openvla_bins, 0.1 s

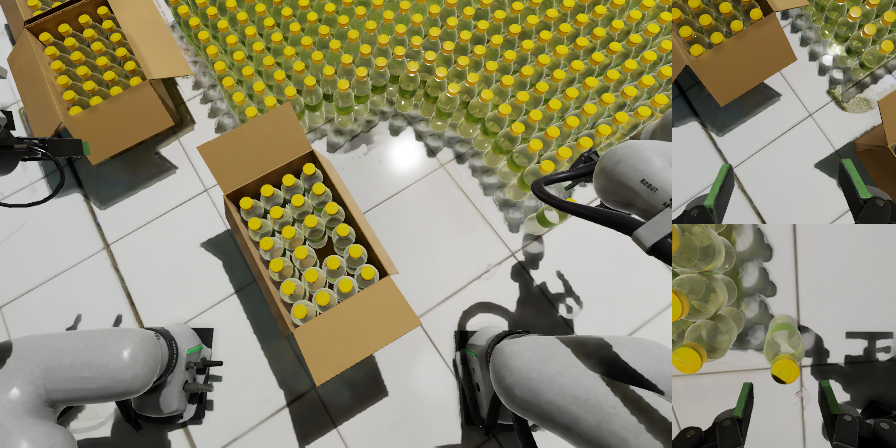R 513 -54 747, 4 29 96, 49 83 -27, 59. L -467 -127 607, 3 -21 98, 100 -1 -4, 91. Camera 929, -4 -28 -96

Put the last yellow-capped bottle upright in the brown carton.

128 129 133 128 128 128 168 128 128 128 128 128 128 255
